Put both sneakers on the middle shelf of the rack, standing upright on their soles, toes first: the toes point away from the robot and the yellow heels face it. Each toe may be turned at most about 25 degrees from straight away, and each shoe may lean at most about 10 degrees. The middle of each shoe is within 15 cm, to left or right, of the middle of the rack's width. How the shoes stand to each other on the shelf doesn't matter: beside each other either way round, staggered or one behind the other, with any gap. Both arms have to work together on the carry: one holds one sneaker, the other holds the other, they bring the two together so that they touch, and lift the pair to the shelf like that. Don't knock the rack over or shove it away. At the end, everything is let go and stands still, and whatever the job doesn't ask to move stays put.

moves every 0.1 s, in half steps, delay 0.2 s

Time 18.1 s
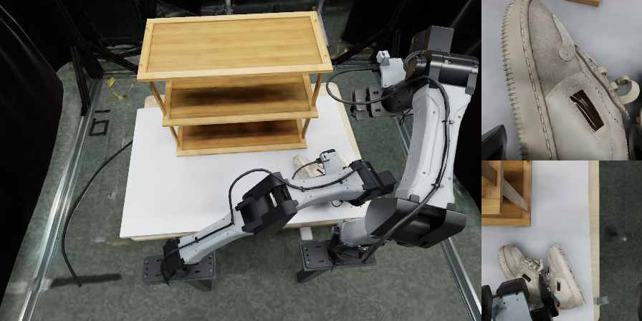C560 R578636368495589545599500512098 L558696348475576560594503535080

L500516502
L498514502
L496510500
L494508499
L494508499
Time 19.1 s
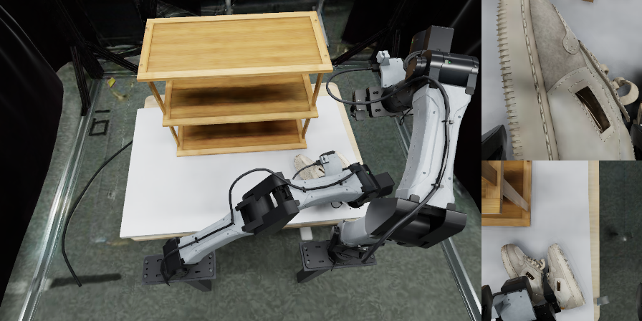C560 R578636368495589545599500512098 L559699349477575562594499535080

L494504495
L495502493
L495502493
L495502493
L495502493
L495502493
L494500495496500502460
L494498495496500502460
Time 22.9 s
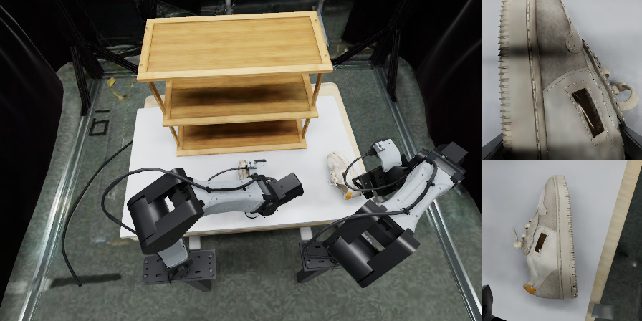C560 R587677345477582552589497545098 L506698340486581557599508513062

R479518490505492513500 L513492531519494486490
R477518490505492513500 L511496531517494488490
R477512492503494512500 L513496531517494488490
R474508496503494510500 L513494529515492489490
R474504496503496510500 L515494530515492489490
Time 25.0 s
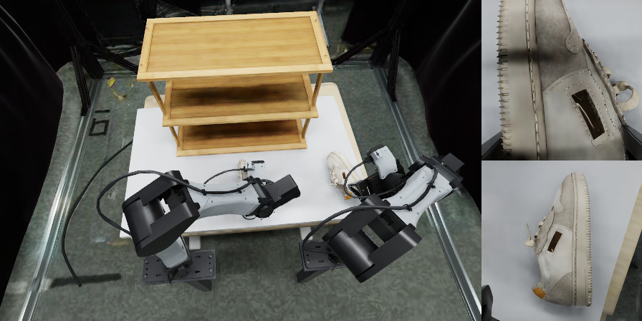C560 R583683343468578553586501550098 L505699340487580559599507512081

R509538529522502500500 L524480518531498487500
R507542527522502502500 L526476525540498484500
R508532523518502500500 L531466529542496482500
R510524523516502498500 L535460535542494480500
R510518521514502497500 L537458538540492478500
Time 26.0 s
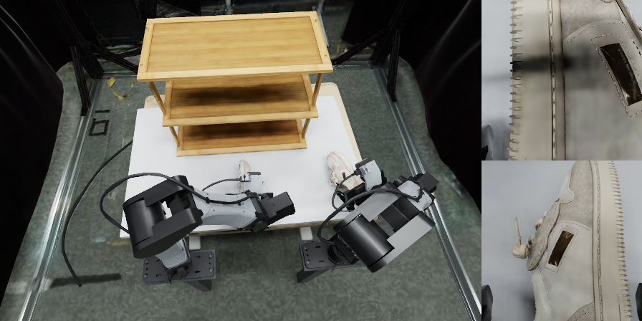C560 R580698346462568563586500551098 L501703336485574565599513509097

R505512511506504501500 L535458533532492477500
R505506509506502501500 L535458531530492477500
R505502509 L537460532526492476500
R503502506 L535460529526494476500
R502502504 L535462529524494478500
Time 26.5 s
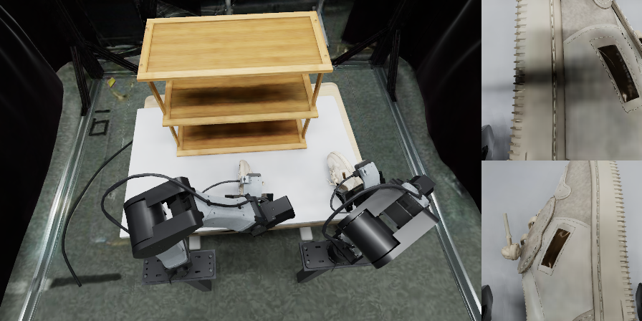C560 R580700348463566565586499550098 L501703336485571569599512509097

R502502504 L532466527522494480500
L524472520515496485500
L521478514511498489500
L515484509507498493500
L510492505
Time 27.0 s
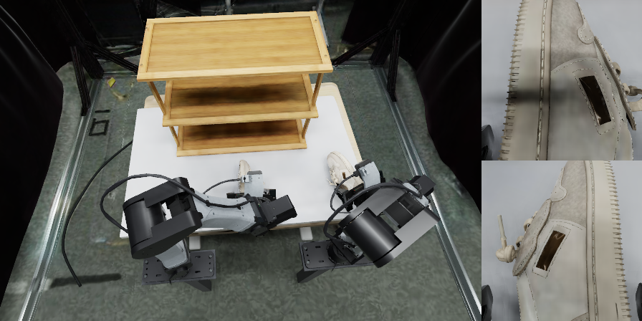C560 R581700348463565566587498550098 L504700338488565575599504512097

L504498502
hold
L498504498
L498504498
L498504498
L500504498
L500504498
hold
L500504498
L500504498
L500504498
L500504498
L498504498
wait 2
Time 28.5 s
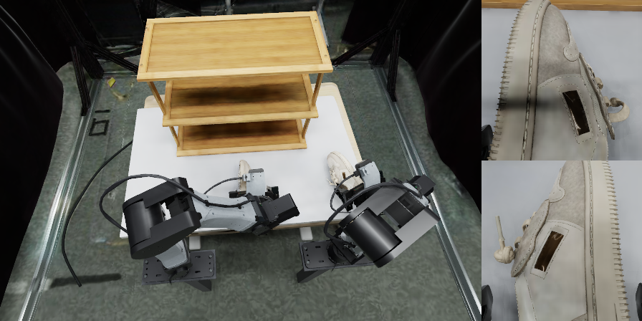C560 R581700348463565567587499550098 L506698340489563577599501513097

hold
R498500500500500500460 L497504492498502500460
R498500502500500500460 L495506485498502500460
R498498502500500500460 L493506485498500500460
R500498502500500500460 L495506489498500500460
R500498502500500500460 L495506493498500500460
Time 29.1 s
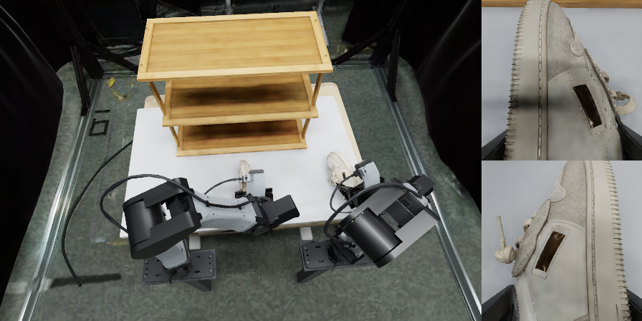C560 R580700348463565566587499550065 L506698339489563577599501513062

R500498502500500498460 L493506493498500500460
R500480504495504506490 L492486497501500492490
R498462504491508513490 L492466499502502484490
R477446506486516525490 L487450505503502470490
R459436508485520531490 L487438513506502460490
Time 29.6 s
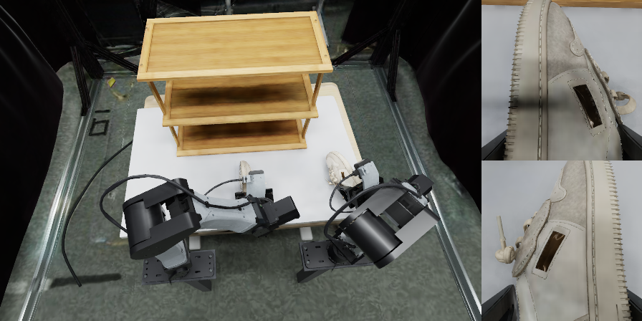C560 R579700348461565565587502549065 L506698338491564576599499513062

R433444506482524538490 L482444518508502459490
R423452503480526544490 L486452523508504457490
R442470502482524538490 L494466520509506467490
R440478502482526538490 L500468520509506467490
R435478506484528539490 L502466520510506463490
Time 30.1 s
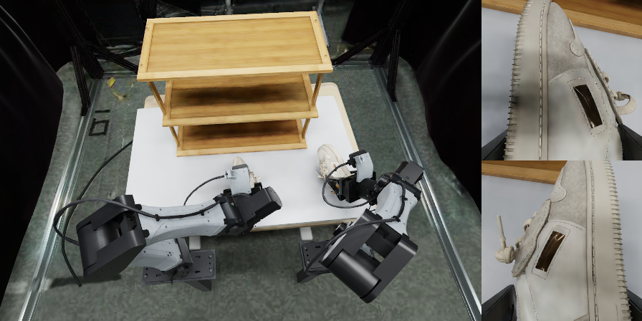C560 R568690349455563563588521542065 L500690339505564577596476513062

R443476511489524531490 L502466520511506465490
R446474517491528531490 L500462522512506461490
R449474525491530533490 L504462522512506459490
R449478525493530529490 L504464522514506461490
R449470531497532530490 L504462522514506459490
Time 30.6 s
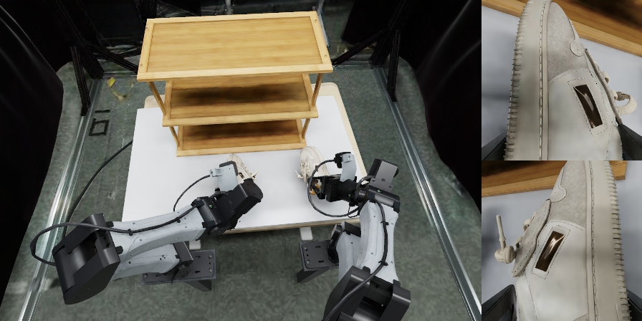C560 R552689346446560559583546531065 L497688340517562577590459513062

R450466539501538530490 L506462523514508457490
R452464542503538528490 L506460525516506459490
R451458548507542531490 L508458523518508458490
R448450557511546533490 L508456523518510456490
R448442559517544534490 L506452523518508456490
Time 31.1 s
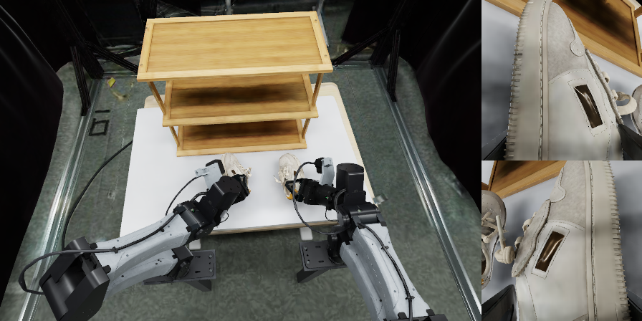C560 R535691343439558554576563519065 L493688342527557577581442514062

R444436563520546540490 L508450523520510454490
R441430567522548544490 L512448521522510454490
R439424567524548546490 L510448521522510454490
R460416564528542541490 L514444517522510464490
R466416561528538539490 L516438518523508468490
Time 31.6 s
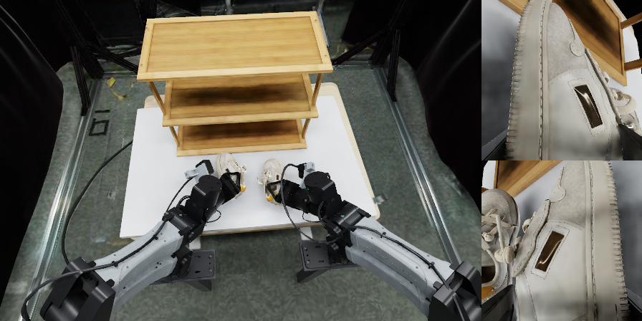C560 R521694342438556555570572506065 L489689344537551577567428515062

R469418553527532535490 L517438516525508472490
R461420547527524533490 L509444515524506476490
R464422543525522531490 L505450513522504480490
R468416545527520531490 L507448513522504482490
R472416544525520531490 L509446515522504482490
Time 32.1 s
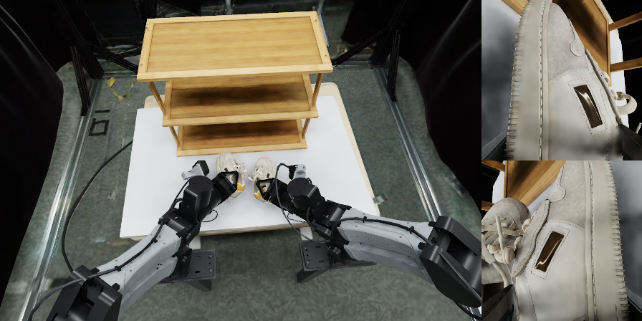C560 R514695344440551561564577499065 L488689345544546577559420514062

R472416542525518529490 L507448515522504482490
R470416541525518529490 L505450515522502484490
R468416539525516529490 L505452513524502484490
R468414541525516529490 L507450515523504486490
R474414540523514528490 L507450515523502486490
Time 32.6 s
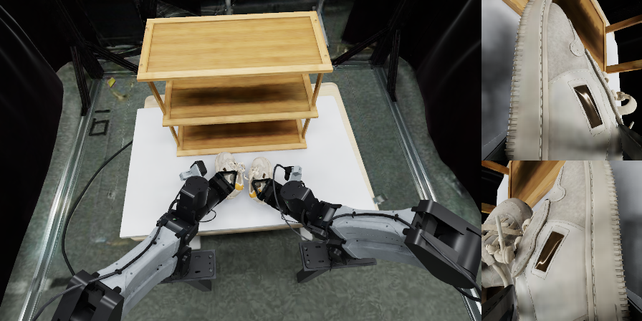C560 R511695344440549563562578498065 L488689345546544577556418514062

R480414540524514526490 L506448517523502488490
R482416540524514524490 L509448515523502488490
R484418539524514524490 L509450515521502490490
R484420539522514524490 L507454513521502490490
R484420539522514522490 L505462513517502492490
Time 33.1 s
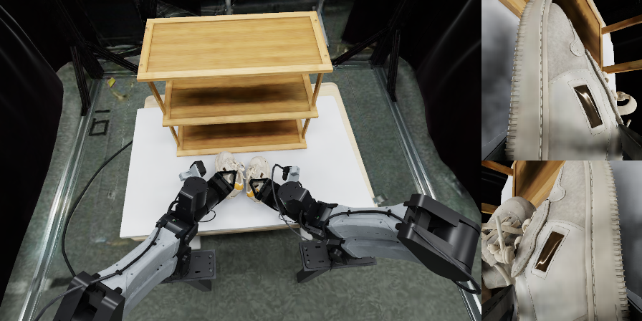C560 R509694344440547564560580498065 L488688345547542578554417512062

R487428533520512520490 L503470508513502495490
R492446525517508516490 L503480506508502497490
R497466514511506511490 L504488502
R497480508507502507490 L502494502
R498488504504500504490
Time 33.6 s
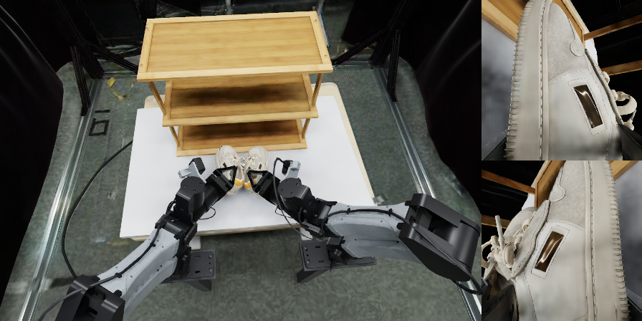C560 R508686348440538571554584501065 L488683346549534580550414506062

R498492502
R496494498 L500506498
R496496498 L500504498
R496496498 L500504498
R496496498 L500506498
R496496498 L500506498
R496496498 L500506498
R496498498 L500504498
L502504498
L502504498
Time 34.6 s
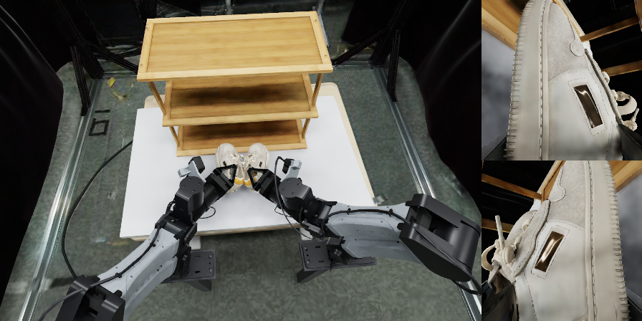C560 R508684349440535572553585503065 L488682347549532581550413504062

L502504498
hold
R500460496 L500470498
R501420492 L502438498
R501378494 L500394498
R501372494 L500372498
R507404489490500481490 L499370494
R515444487481500468490 L497376492494498503490
R516462506479500464490 L495388510491498505490
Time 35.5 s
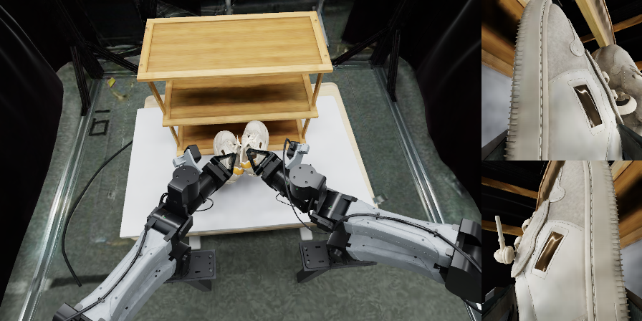C560 R506654350436519574539591510065 L488663347550528582548412501062

R516464526479500466490 L495392532494498503490
R511500553483500468490 L494432562494498503490
R504536569483498470490 L491470577
R495564574483496472490 L492494584
R492558545484492476490 L498488560
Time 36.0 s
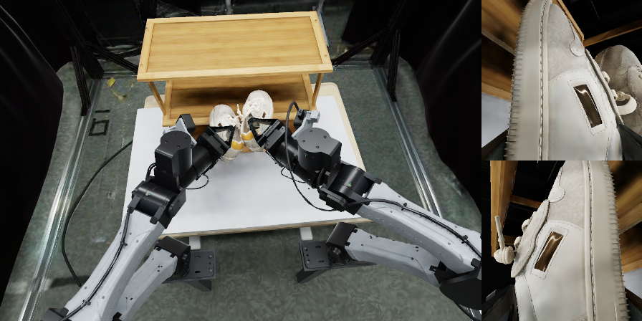C560 R507632356438522576542590508065 L488641353549533581550413505062

R487540547491490485490 L504468565515504495490
R491520555497492492490 L501464574518502496490
R491520577499494494490 L497470594518500496490
R490520559499496494490 L497468576518500498490
R489516557499494494490 L495472574516500498490
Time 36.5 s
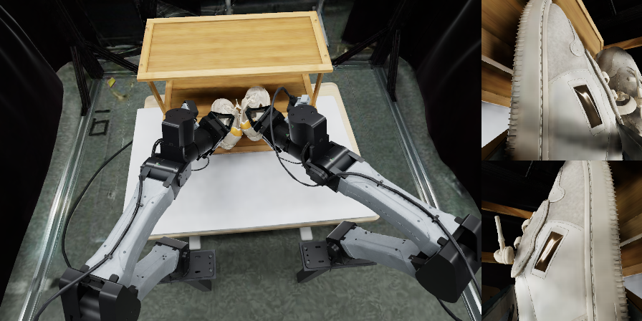C560 R506641370440533573550587502065 L487647366549540578551415511062

R486510559500494496490 L495474576514500497490
R487510569500496496490 L494476584514498497490
R490516561500496496490 L497476576514498497490
R492524545498496496490 L496484560514500497490
R491528535499494494490 L497490550512500497490
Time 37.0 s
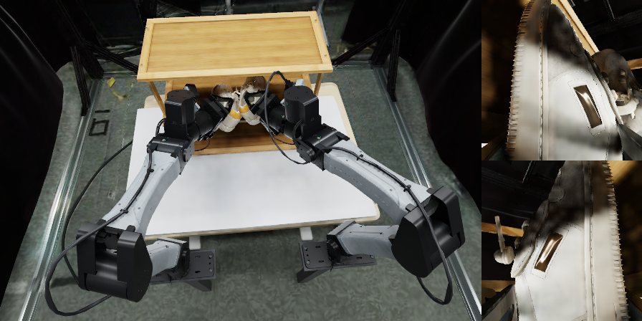C560 R505643384441533573550587502065 L486648380549538578551415510062

R491532527497494494490 L498494542512500499490
R492534521495494493490 L499496536508498499490
R493534515493496493490 L499498532506498499490
R497536510492496497490 L494500524505498494490
R504538504492496501490 L488502517505498488490
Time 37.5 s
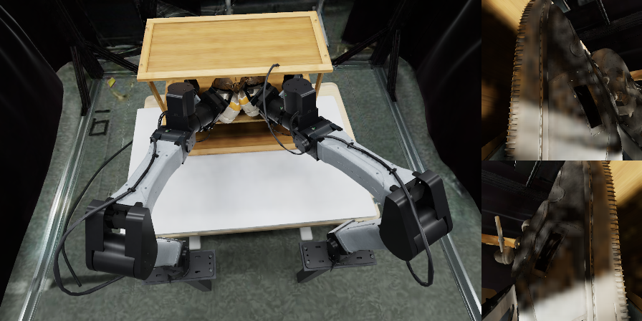C560 R505644391440530574549587504065 L486648387550535579551414507062

R510540501491496507490 L483504512506496484490
R514544499489496509490 L481506508504496482490
R512546497487498505490 L485506509503496486490
R506536497488498501490 L489504509503496490490
R500532496490498499490 L491504509503496494490
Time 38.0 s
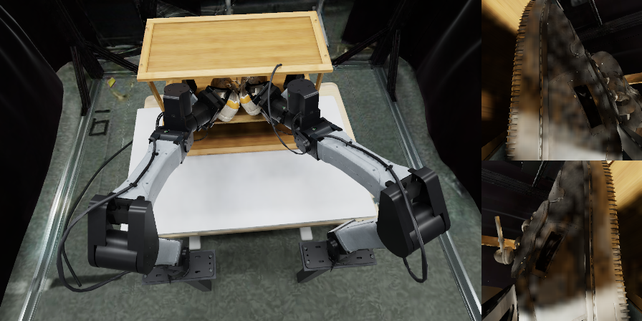C560 R506645392437527573545589506065 L485649389552531579545411505062

R502534496490500497490 L493504507502496496490
R504536496488500497490 L493504507502496496490
R504538496488502495490 L493504507502494496490
R504538496488502495490 L493504507
R504532498490502495490 L495504506
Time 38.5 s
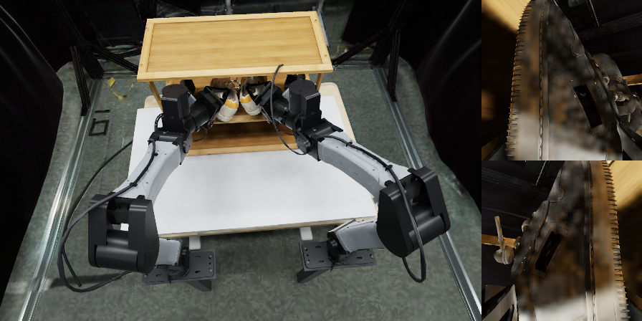C560 R505644392436525573542590506065 L484649389553529580543410505062

R504526500492502495490 L495504506
R504518500494502497490 L498504504
R504512500 L498504502
R502506500 L498504500
hold
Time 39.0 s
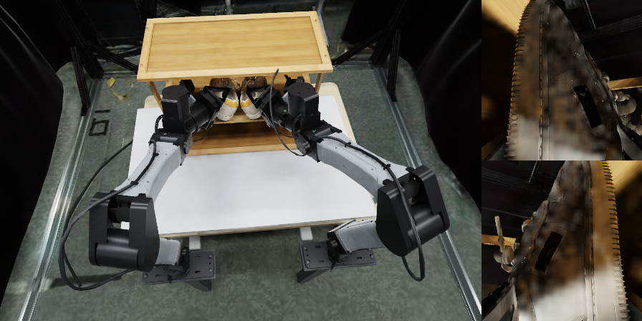C560 R506648391436529572544590502065 L484649390553528580541409504062

hold
hold
R502498500500500500517 L498502498500500502517
R504498502500500500517 L496500498500500502517
R518496502500508498516 L482500496500492504516
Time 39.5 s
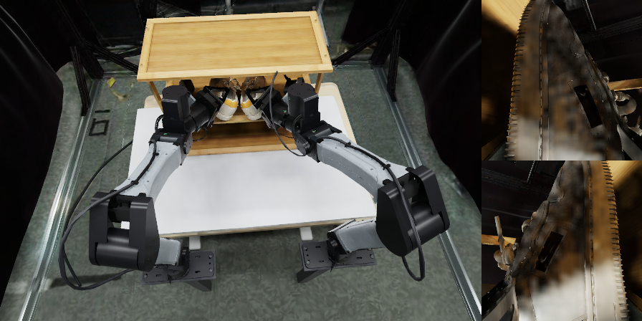C560 R506649391437530571544590502065 L484649390552528581541409504062

R530496501500514496500 L471498493500486504500
R548496499501526492500 L453498489497476508500
R563496496499534488500 L437498488497466512500
R577496495497540488500 L429494483495462512500
R581498494497544488500 L425490481497460510500
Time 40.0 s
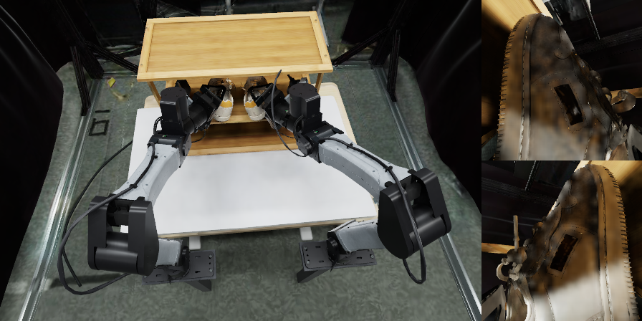C560 R510648392442530576545589500081 L480649390545529585543410508078

R575498467495534491500 L436482458497470506500
R565498446493526493500 L452484437496480504500
R547504448490514495500 L471494441492490501500
R535488425490508495500 L486478420492496499500
R527480402487504493500 L494464399490500499500
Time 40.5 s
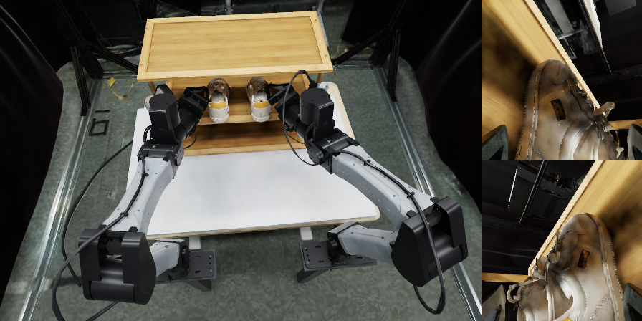C560 R522642388459528587547588494081 L468644383525528592546412514078

R518490415487502493500 L498476415488500499500
R513506447487504493500 L499492446488500499500
R511526485485506491500 L502518482484502498500
R505530494487504491500 L505522494486502499500
R503520494491502493500 L505510494490502497500
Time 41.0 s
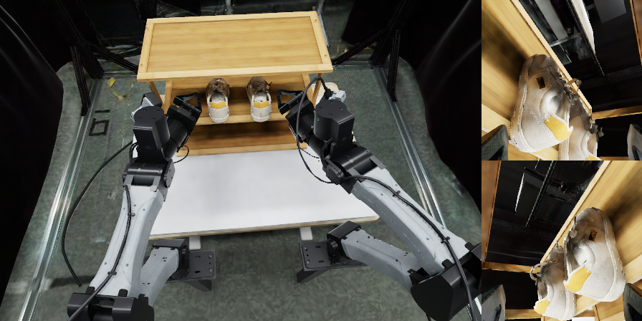C560 R526635375461527588546589493081 L466636370523526594546412513078

R501506492494500497500 L505498492
R501502494 L505492494
R500498496 L504488496
R500496496 L504490498
R498496498 L502494498
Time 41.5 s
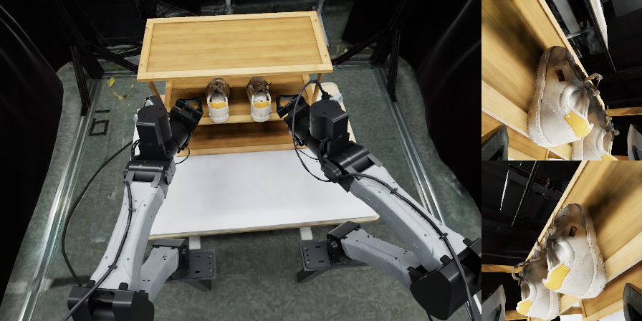C560 R527639375463534587549586487081 L466640370523533591546413520078

R498494498 L502496498
R500496500
hold
hold
hold
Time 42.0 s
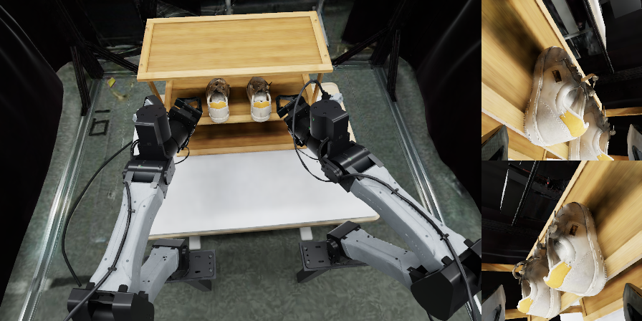C560 R527639374463534586549586487081 L466639369523532592545413520078

hold
hold
hold
hold
hold
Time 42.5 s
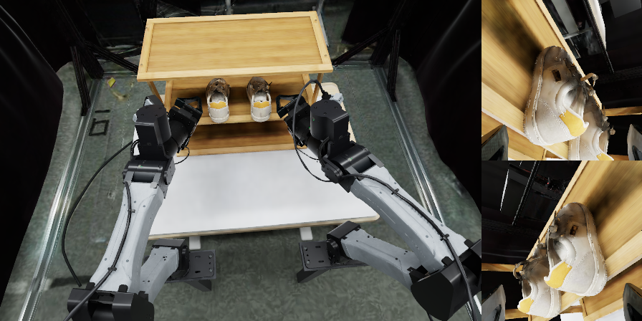C560 R527639374463534586549586488081 L466639369523532592545413519078

hold
hold
hold
hold
hold
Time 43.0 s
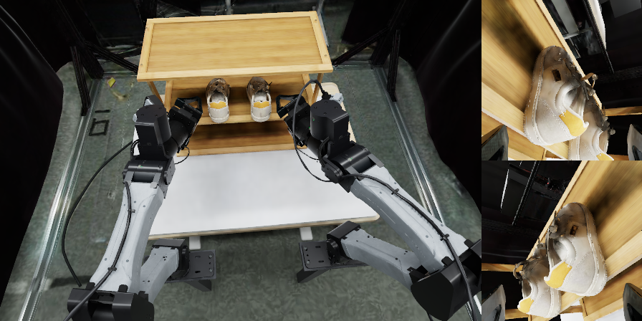C560 R527639374463534586549586488081 L466639369524532592545413519078

hold
hold
hold
hold
hold
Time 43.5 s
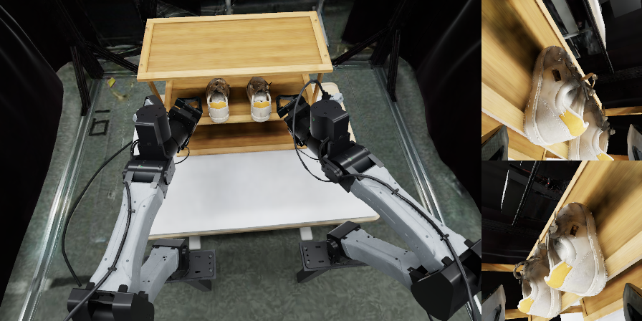C560 R527639374462534586549586488081 L466639369524532592545413519078

done
